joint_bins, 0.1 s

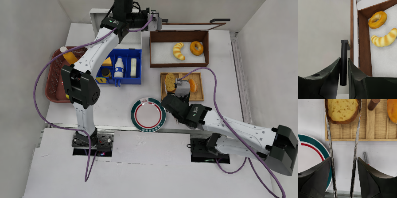R joints 61 72 43 -31 37 48, 203 -106 112, 71 6 -70, 6 -100 -2, 49. L joints -22 120 117 -17 48 63, 521 -4 314, 33 -91 -25, -69 -5 -72, 11. Camera -26 25 839, 31 0 -95, 5 -100 2

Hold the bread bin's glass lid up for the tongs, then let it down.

128 129 127 129 129 128 93 128 128 128 128 128 128 16
